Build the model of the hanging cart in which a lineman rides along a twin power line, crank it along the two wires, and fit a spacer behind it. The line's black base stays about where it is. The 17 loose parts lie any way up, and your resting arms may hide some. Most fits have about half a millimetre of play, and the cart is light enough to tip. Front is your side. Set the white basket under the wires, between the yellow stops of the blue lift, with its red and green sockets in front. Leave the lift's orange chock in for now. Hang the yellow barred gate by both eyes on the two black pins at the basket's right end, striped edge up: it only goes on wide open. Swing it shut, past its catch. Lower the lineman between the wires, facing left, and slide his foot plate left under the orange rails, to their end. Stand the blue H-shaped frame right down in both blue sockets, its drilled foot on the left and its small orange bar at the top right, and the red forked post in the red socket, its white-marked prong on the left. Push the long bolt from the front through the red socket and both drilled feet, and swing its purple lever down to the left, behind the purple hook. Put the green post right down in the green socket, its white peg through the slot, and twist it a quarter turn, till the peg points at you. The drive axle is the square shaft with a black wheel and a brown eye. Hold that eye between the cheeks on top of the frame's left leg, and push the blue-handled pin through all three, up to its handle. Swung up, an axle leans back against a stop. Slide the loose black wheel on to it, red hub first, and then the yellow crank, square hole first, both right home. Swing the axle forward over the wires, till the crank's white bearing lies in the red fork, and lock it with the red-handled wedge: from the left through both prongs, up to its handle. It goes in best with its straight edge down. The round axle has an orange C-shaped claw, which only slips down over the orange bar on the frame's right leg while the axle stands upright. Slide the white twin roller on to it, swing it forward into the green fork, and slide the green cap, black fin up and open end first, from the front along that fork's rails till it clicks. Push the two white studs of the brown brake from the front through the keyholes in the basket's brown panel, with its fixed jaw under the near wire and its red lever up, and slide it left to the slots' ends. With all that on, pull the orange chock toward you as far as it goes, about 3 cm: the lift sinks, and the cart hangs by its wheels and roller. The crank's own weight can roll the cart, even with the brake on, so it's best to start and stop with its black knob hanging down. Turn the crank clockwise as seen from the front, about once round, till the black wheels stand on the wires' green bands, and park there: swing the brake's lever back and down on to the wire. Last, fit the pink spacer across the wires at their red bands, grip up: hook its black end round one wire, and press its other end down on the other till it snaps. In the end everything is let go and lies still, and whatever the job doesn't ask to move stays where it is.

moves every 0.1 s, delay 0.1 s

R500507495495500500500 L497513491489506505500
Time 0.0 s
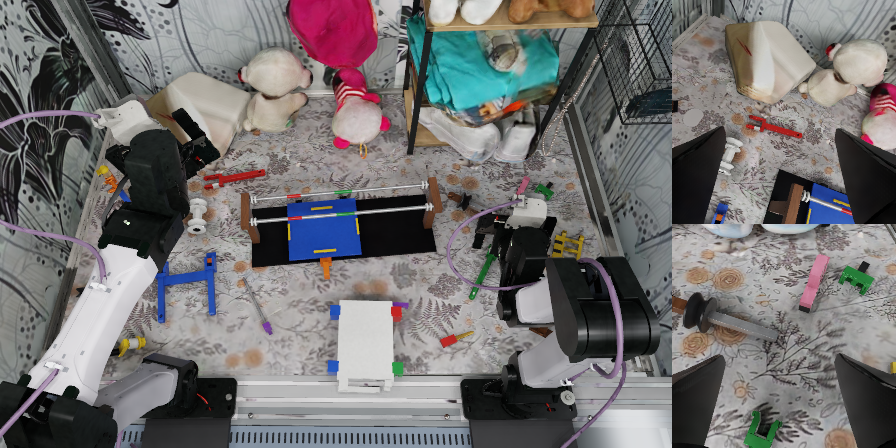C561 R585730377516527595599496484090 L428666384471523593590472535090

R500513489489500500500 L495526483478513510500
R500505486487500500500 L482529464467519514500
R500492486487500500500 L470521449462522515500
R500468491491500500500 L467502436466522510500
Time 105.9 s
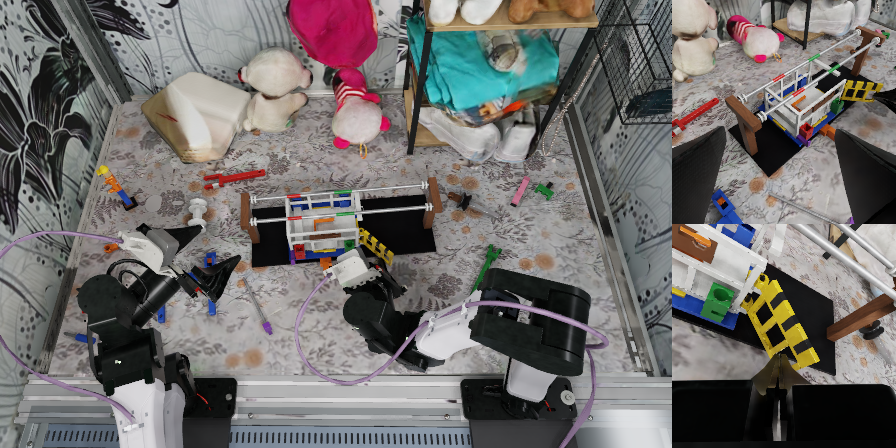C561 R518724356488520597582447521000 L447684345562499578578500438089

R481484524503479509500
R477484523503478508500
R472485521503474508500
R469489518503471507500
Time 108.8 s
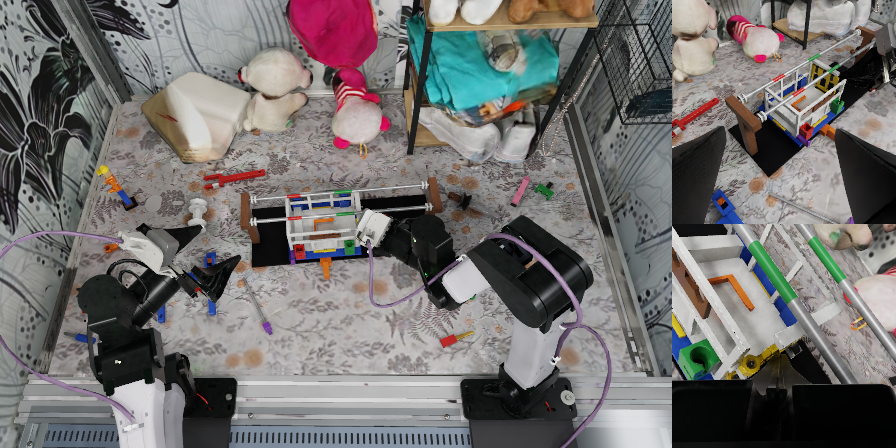C561 R509725376425519563549452573000 L447684345562499578578501438089

R508500495 L472495534507484500500
R512502492500500500500 L455504548505475499500
R518504488 L440519554502468497494
R522507484 L432529554499464496494
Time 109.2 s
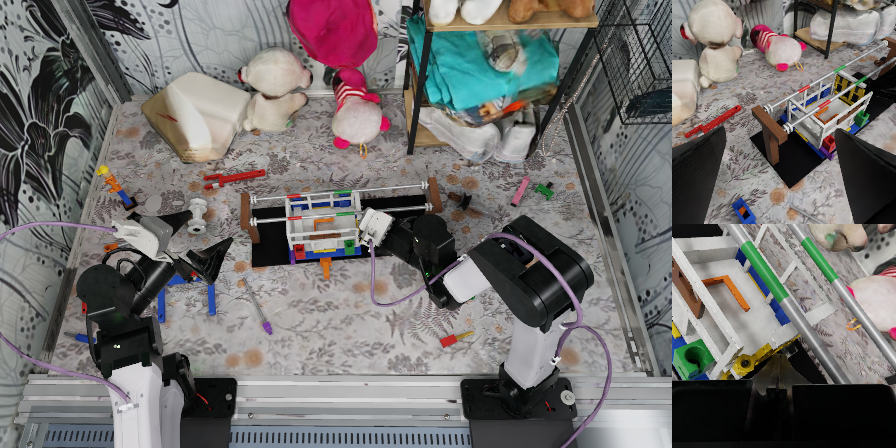C561 R511725377425518564550451572000 L439685356550497587587501450088

R521506476 L429531547499463497490
R518502470499499501500 L430525541500463498494
R515497462497499503500 L433522535501464499490
R513493459496500504500 L435522531501465500493
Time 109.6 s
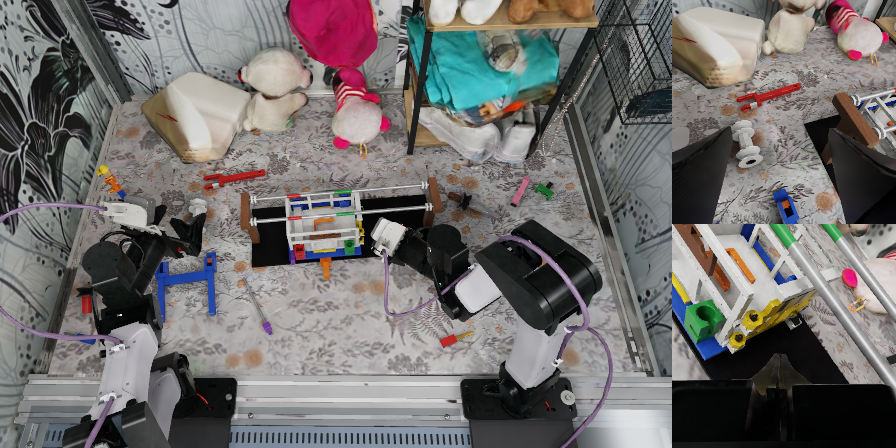C561 R517727371426520564550452572000 L422698370523506597597493477078

R512492460493500505500 L435522528501465501493
R513496462491501505500 L435521527500465502500
R518504464486502505514 L433522527499464502500
R522514464481503503507 L431520530498463503500
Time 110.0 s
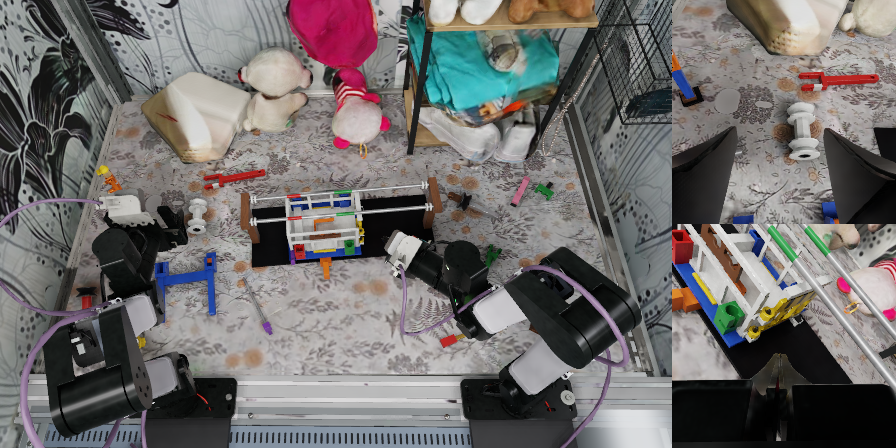C561 R520719362424514564552454572000 L406714378493519598599491509071

R524515465479502504519 L431517532498464505500
R524514466479502504511 L433519532498465505500
R523514467478500505528 L448514529499473505500
R521517466476498505517 L461510526500479504500
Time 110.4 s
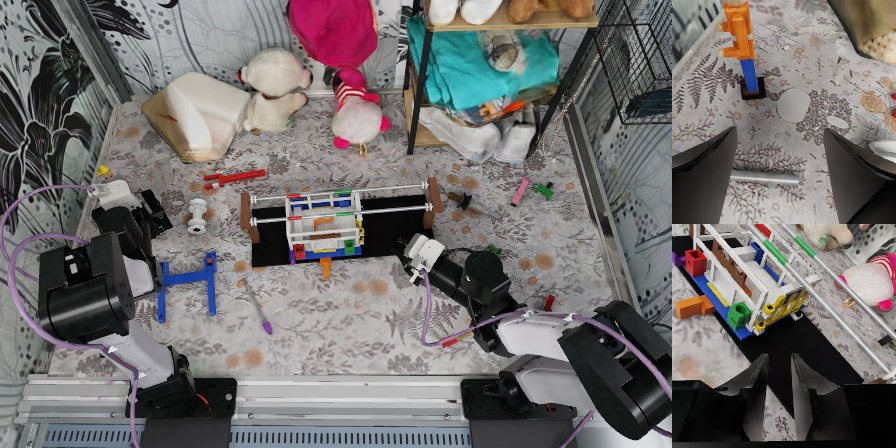C561 R525713355424510564557463573022 L386727388462529588591497541071

R520516465474496507528 L476501518502487503500
R519517464471495508517 L485495515504492503500
R521507464471493511529 L492493508504495502500
R522497465471492514518 L496493505504497502500
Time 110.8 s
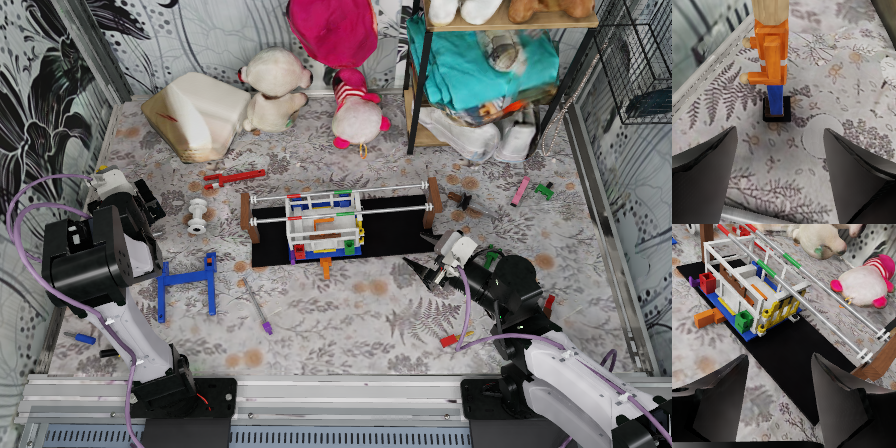C561 R532704350423505563560474576054 L379731393451530582586500551071

R526482472475494515529 L498491503504498501500
R525467477481494515517 L499489504504498501500
R523469483485495512516 L499489504504499501500
R521476488487497510505 L499489504504499501500
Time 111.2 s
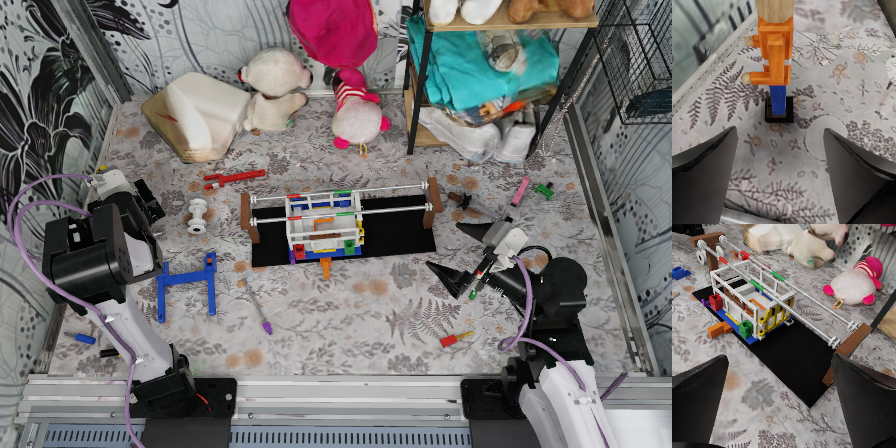C561 R544691346424499565565487575086 L379732393450531581585500552071

R515489492488499508500 L499490503504499501500
R511495497490502506500 L500491503504499501500
R504503498490501505500 L500492502503499501500
R501507498491500504500 L500494501
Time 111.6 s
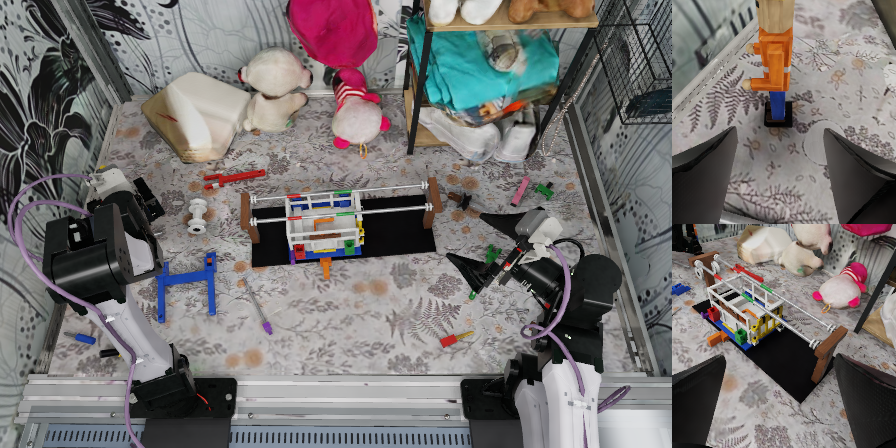C561 R551683346426497567567491574089 L378731394449529581585499553071

R500509498491500504500 L499496500
R500509498491500504500 L499497500
R500509499491500504500 L500497500
R500509499491500504500 L500498500
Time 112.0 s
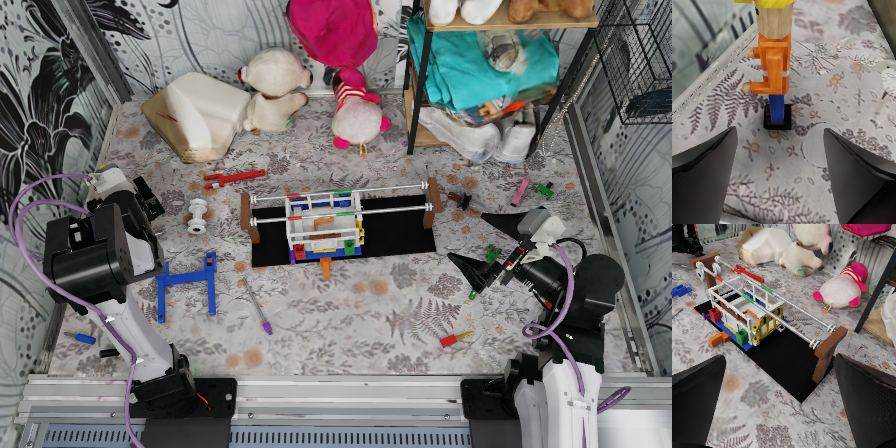C561 R551683345426497567567493574089 L378730394449528581584499554071

R500508499492500503500 L500497500
R500507500494500502500 L500498500
R500504501496500501500 L500498500
R500502501 L500498500
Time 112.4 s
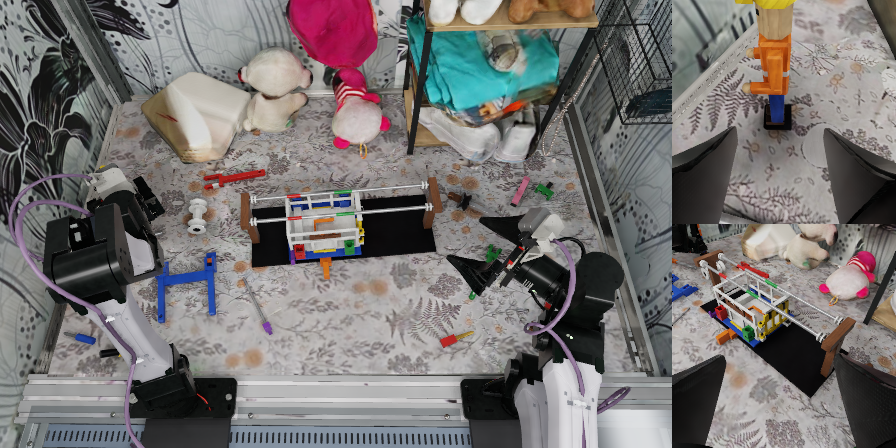C561 R551685345426499567567499574089 L378730394449528581584499554071

hold
hold
hold
hold
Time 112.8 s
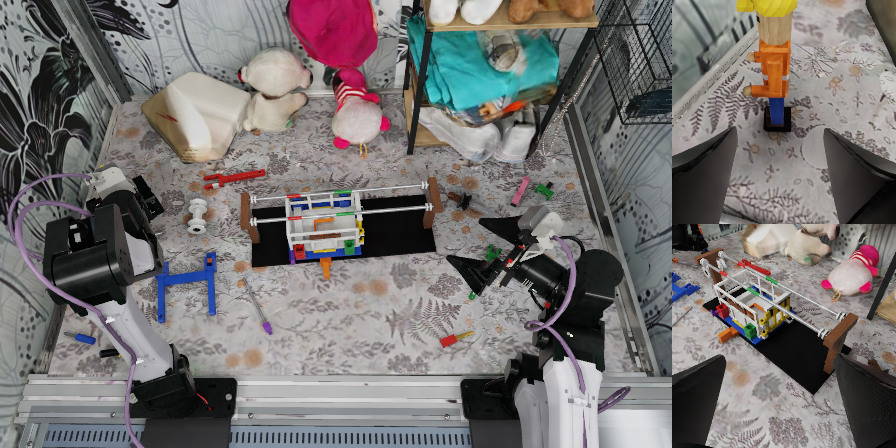C561 R551686345426500567567501574089 L378729394449527581584499554071

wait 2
L497503502499500500483
L494505505499499501483
L489509511499499501463
L487516515499499500474
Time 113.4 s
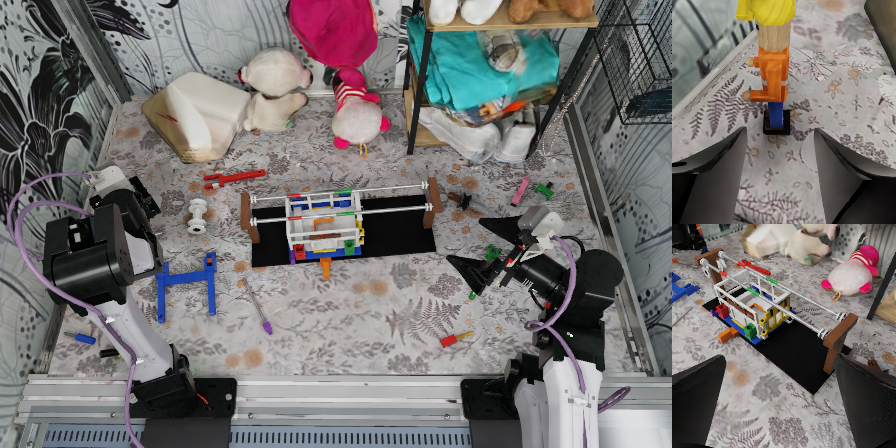C561 R551686345426500567567501574089 L378728396448525582584499554051

L487525515497499500483
L487530511496499499500
L489525506496499499500
L491518504
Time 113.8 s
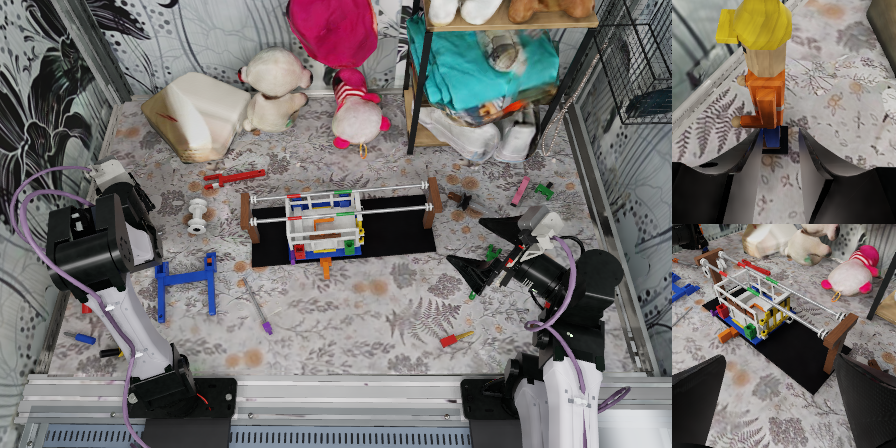C561 R551686345426500567567501574089 L375732401448526581584499554029

L494513502
L495513500
L496515498
L496516498497500500500
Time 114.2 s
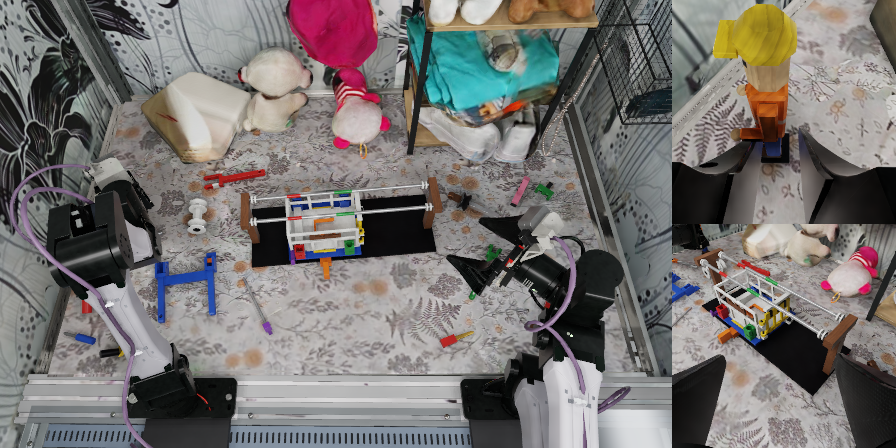C561 R551685345426500567567501574089 L374731402448525581584499554029

L496516498497500500500
L496515497497500500500
L497513497497500500470
L499507499498501500470
L500501500499501500482
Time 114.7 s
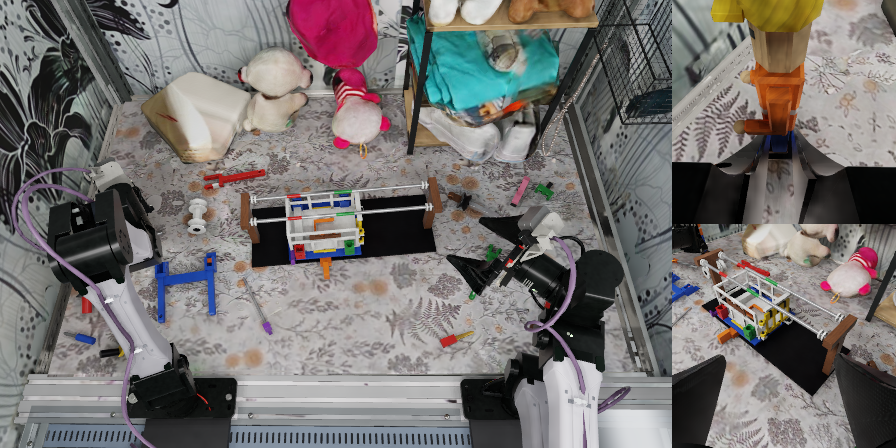C561 R551685345426500567567500574089 L373735402447527580583499555015

L501501501499501500489
L500501500500500500489
L500501500500500500489
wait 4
L500505494495498498490
L500509489491497496490
L496504482487486492490
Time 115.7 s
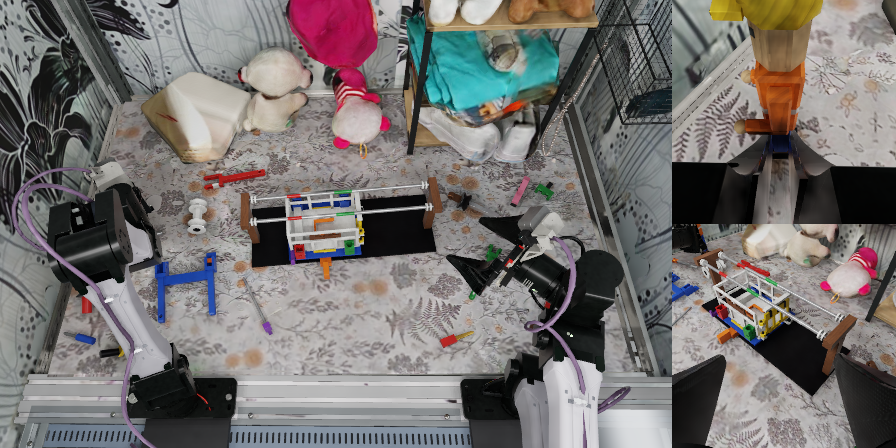C561 R551685345426500567567500574089 L373735402447527580584500555012

L493499474484475488490
L491493472485460489490
L492487473488450492490
L504484486494449501490
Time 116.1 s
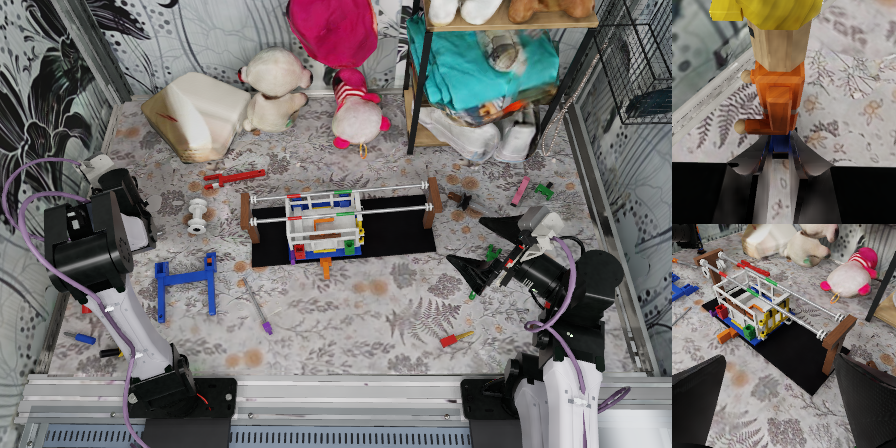C561 R551685345426500567567500574089 L370734399434539565570500571012

L511484492499449508490
L517497495501458512490
L520513495499466514490
L517519492497478511490
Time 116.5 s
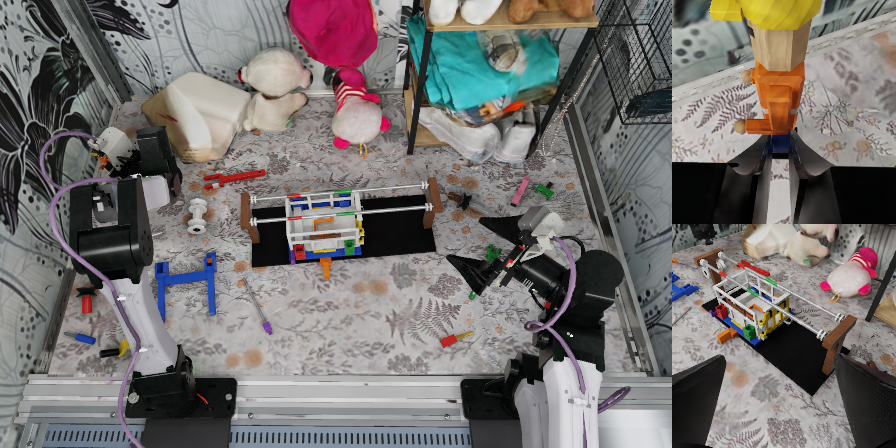C561 R551685345426500567567500574089 L375728407414535537539499592012

L514512496498487508490
L507500495500492505490
L502492494501494505490
L499491492500494504490
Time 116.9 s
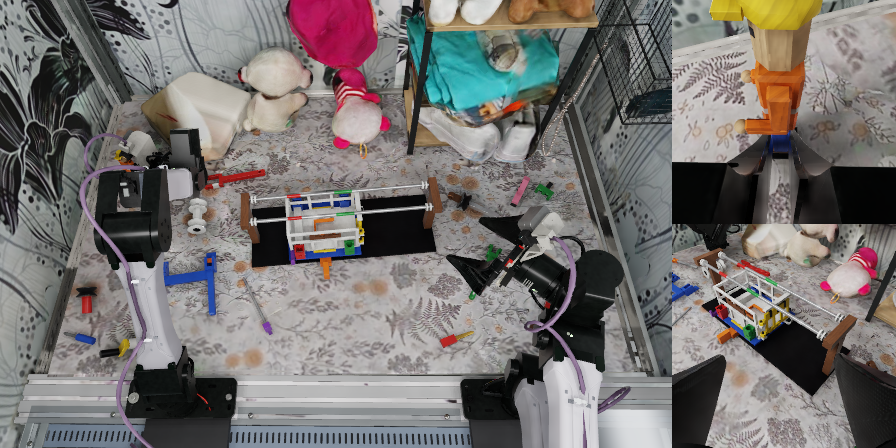C561 R551685345426500567567500574089 L381734409410532529531501595012

L499494490499495504490
L499494491498495504490
L499495491498495504490
L500495492498496504490
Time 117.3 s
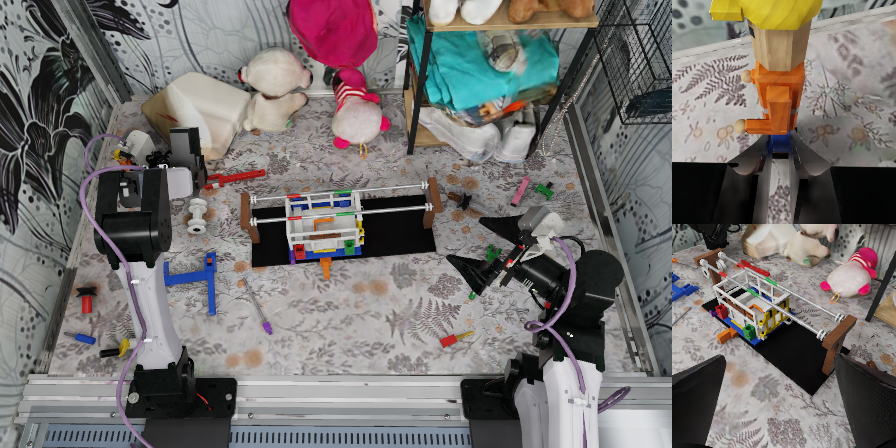C561 R551685345426500567567500574089 L380733408409531527529501596012

L500496494499497503490
L500498496
L501499498
hold
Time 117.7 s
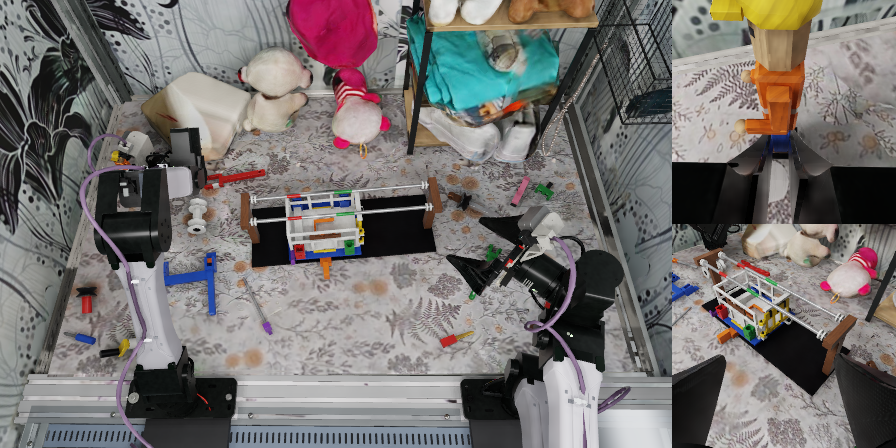C561 R551685345426500567567500574089 L379732406407528523525503597012

hold
hold
hold
hold
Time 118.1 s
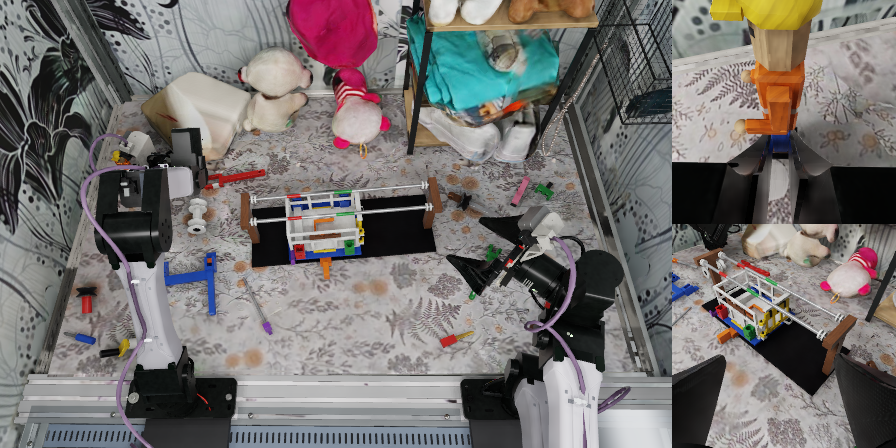C561 R551685345426500567567500574089 L379732406407528523525503597012

hold
L500502501
L500504501
L500507501
L500511501
L501512501
L501514500
L501513500
L501511499
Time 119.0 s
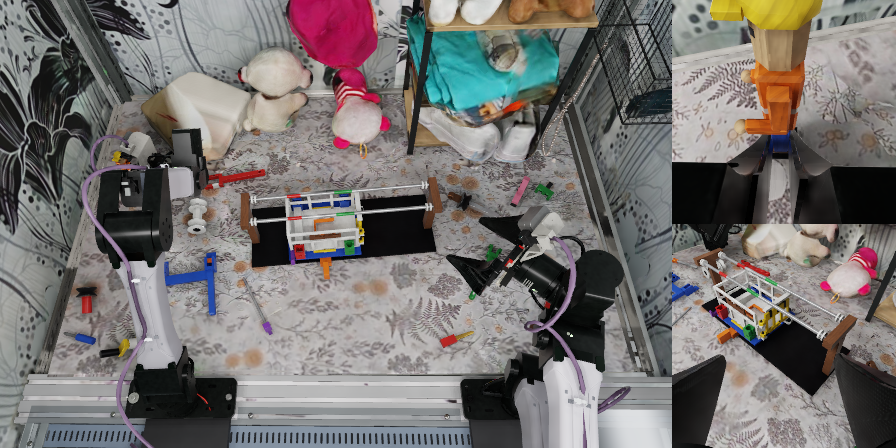C561 R551685345426500567567500574089 L379733407407528523525503597012

L500509499
L500508499
L500508499
L500509499
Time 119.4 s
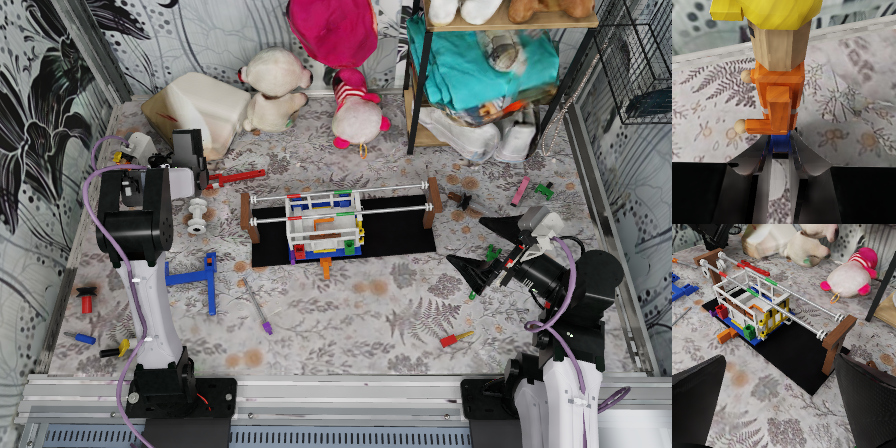C561 R551685345426500567567500574089 L380733407407528523525502597012

L500508498
L500507498
L500504498
L500503499
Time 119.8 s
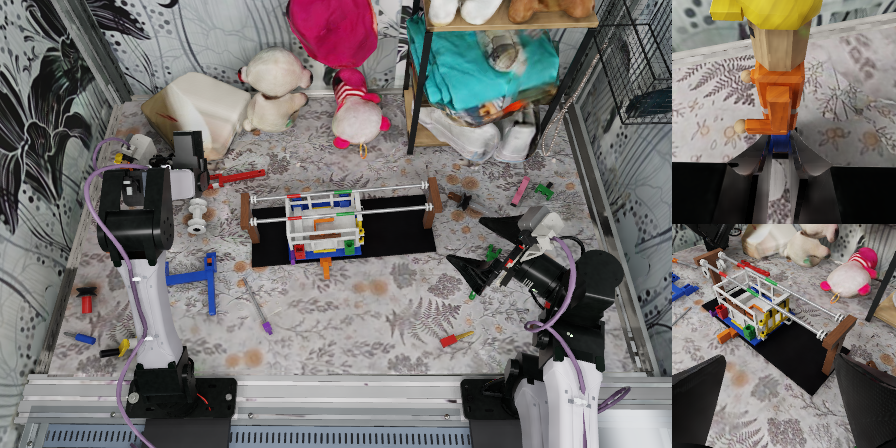C561 R551685345426500567567500574089 L379735407407528523525502597012

L500503498
L500503498
L500503498
L501503499
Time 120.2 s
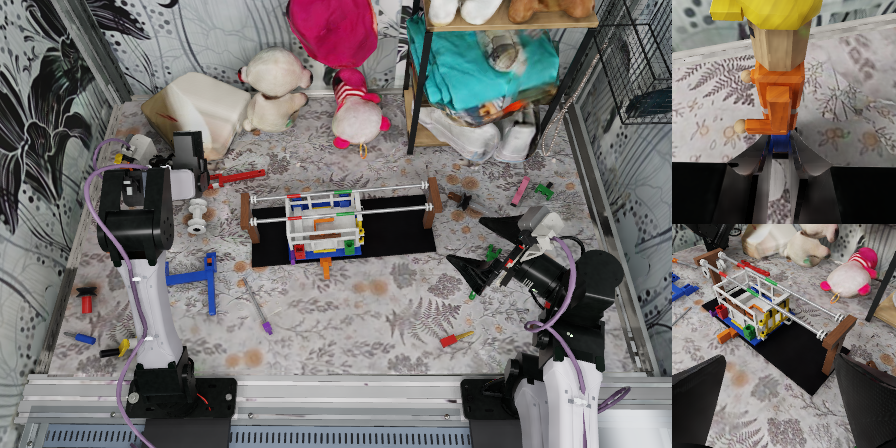C561 R551685345426500567567500574089 L379735407407527524525501597012

L501503499
L501503498
L501503498
L500503499
L500503499
L500502499498501499519
L500502499498501499519
L501502499498501499518
hold
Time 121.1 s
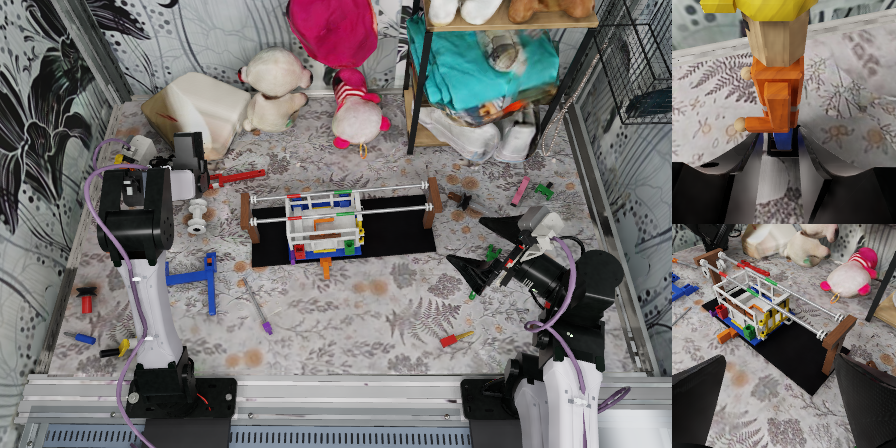C561 R551685345426500567567500574089 L380736406407528523525504597029

L500497503
L499496503
L499496503
L501495502
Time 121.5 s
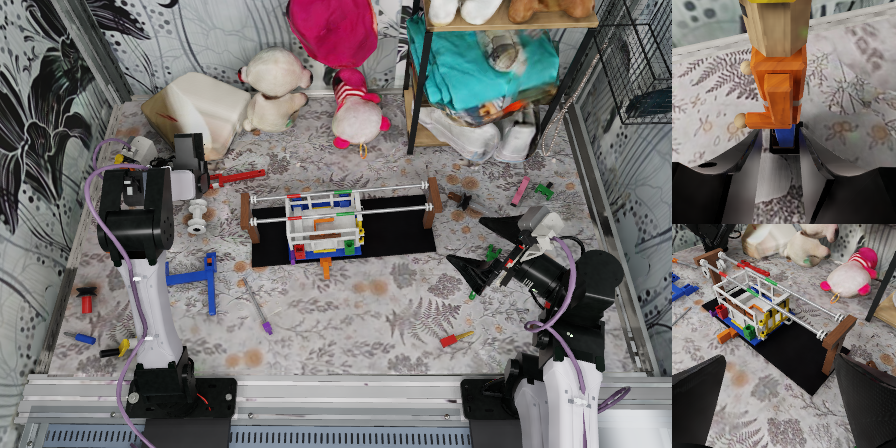C561 R551685345426500567567500574089 L380736406407529523526505597030

L503494500
L508492497501499501500
L511489494
L515485493500499501500
L517480492
L516475491500498501500
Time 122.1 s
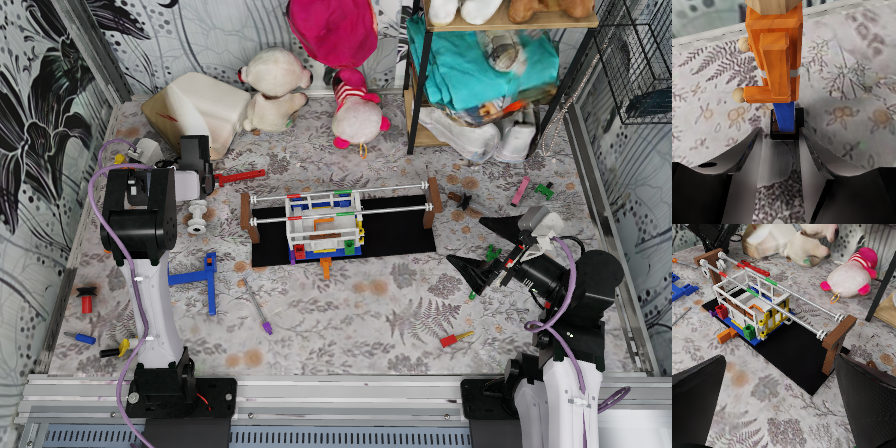C561 R551685345426500567567500574089 L384738405408531524527508596030

L517471491500498501500
L519466491497503495500
L521464492495507489500
L517461497492514482500
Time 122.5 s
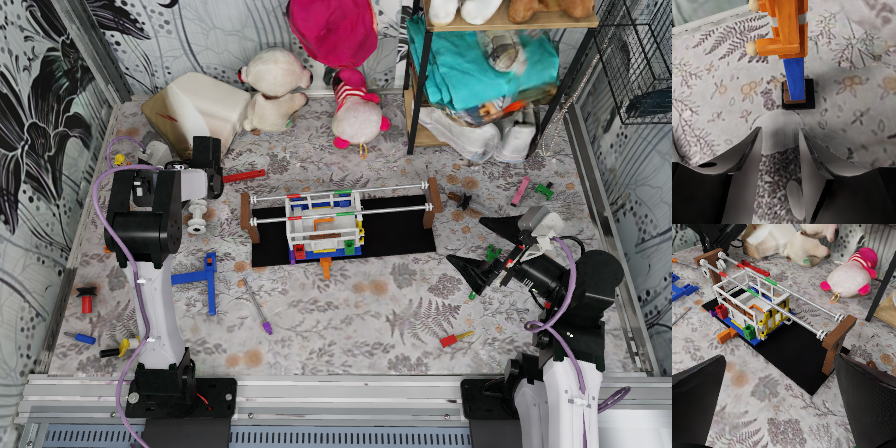C561 R551685345426500567567500574089 L389738401409535523529514595030

L514461501490520478500
L510464503487528475500
L505468501485534475500
L499469500486540476500
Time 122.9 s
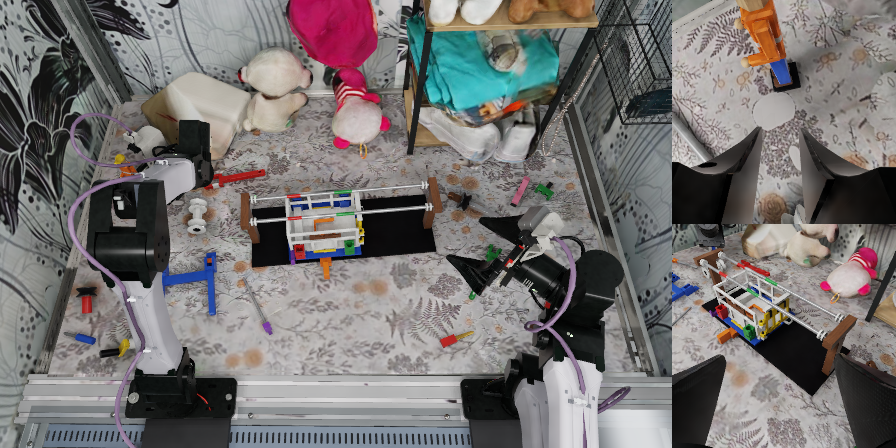C561 R551685345426500567567500574089 L393728401427558535552514584030

L499468501489544478500
L501468502495547481509
L502467504499548484509
L502466506505548488513
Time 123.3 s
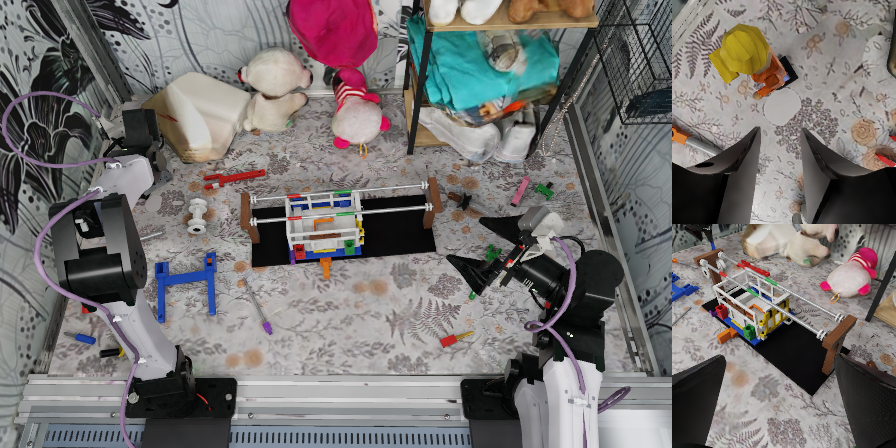C561 R551685345426500567567500574089 L390723400453574547577508563035

L501465506509547491507
L500464508514544494512
L500462508517542497508
L500461509521541499512
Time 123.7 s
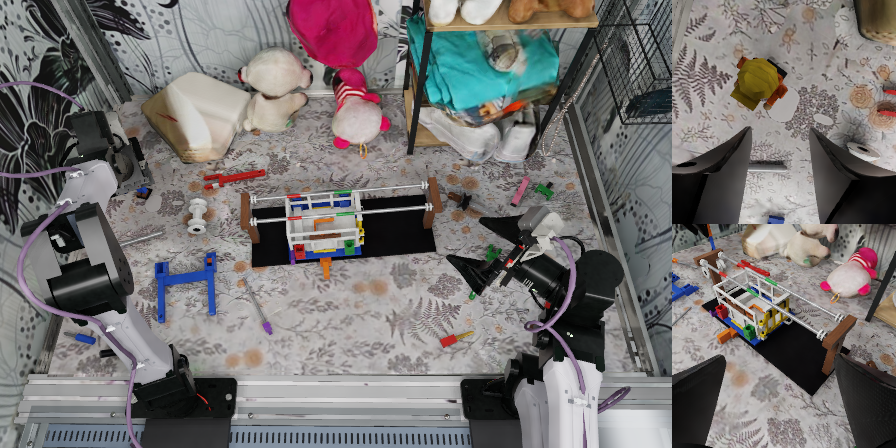C561 R551685345426500567567500574089 L387719399483578561595496531049

L501460510524540501507
L499460510526538503511
L498459509528537505507
L496462508527531506509
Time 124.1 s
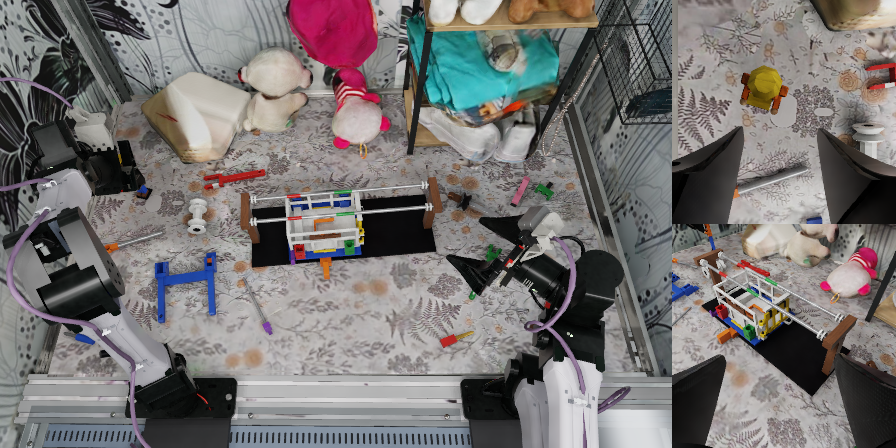C561 R551685345426500567567500574089 L384715399507569572600490499062

L495466506524525506505
L495473505518517505500
L494478504514511505500
L497482504511507504500
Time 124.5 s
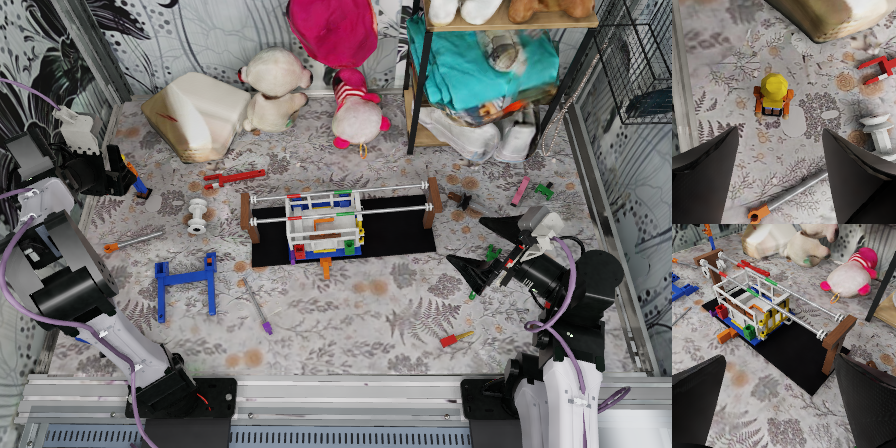C561 R551685345426500567567500574089 L381710400520557580598495479069

L498484504509505503500
L499485504507504502500
L499485504507504502500
L499485504507503502500
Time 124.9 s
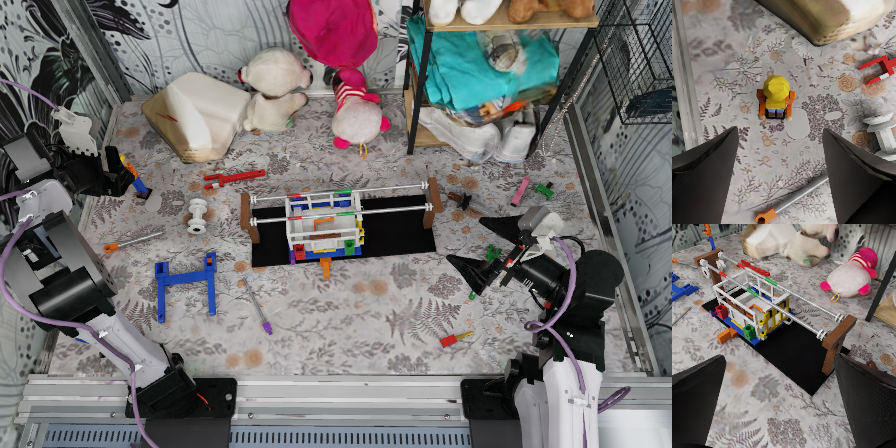C561 R551685345426500567567500574089 L381710400521556580597496477069

L499485504507503502500
L499486503506502501500
L500489502504502501500
L501491500503501501500
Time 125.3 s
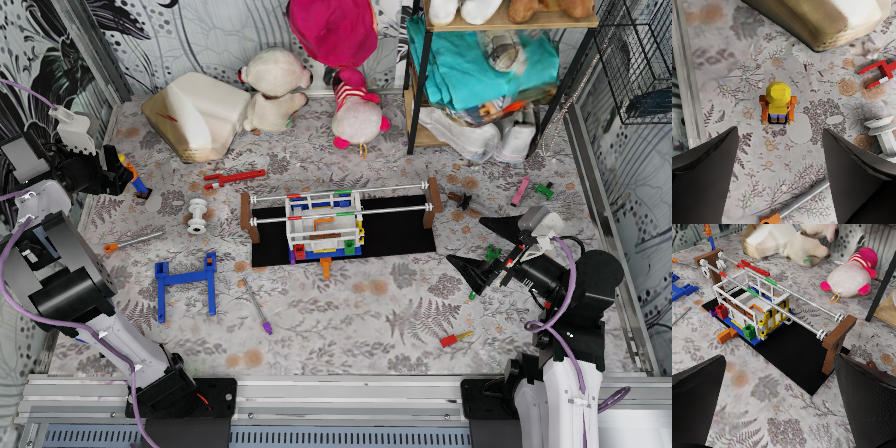C561 R551685345426500567567500574089 L380709401522553582597497475069

L501493500
L501494500
L500496499
hold
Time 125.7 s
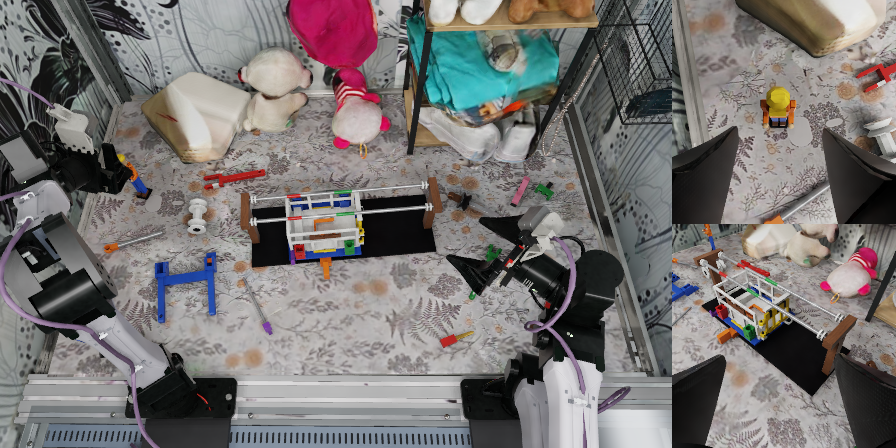C561 R551685345426500567567500574089 L380706401523551583597499474069

L500502499
L500503499
L500503499
L500503499
L500502499
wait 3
L500503504500500500494
L500505508501500501494
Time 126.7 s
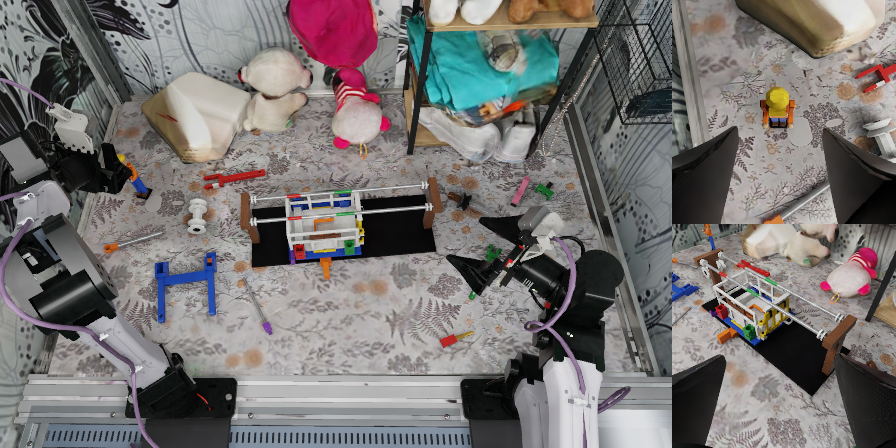C561 R551685345426500567567500574089 L381706401523550583597499474068

L500511514501500501485
L500518520501501501489
L501524521500500500492
L503529521498500499500
